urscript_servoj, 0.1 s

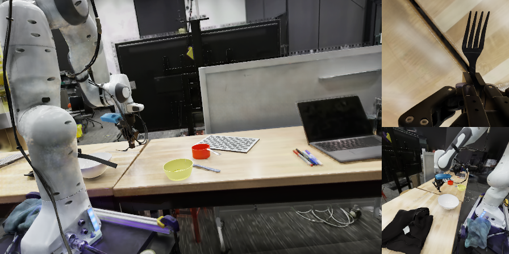R joints -26 4 37 -142 -3 145 38, 466 96 69, -1 1 -100, 40 92 0, 9. Camera -394 -567 395, 90 35 -25, 33 -93 -12
servoj([-0.4521, 0.0766, 0.6486, -2.4758, -0.0564, 2.5387, 0.6586])
rq_move(228)

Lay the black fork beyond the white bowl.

servoj([-0.3852, 0.0745, 0.6739, -2.4797, -0.0707, 2.5463, 0.9947])
rq_move(254)
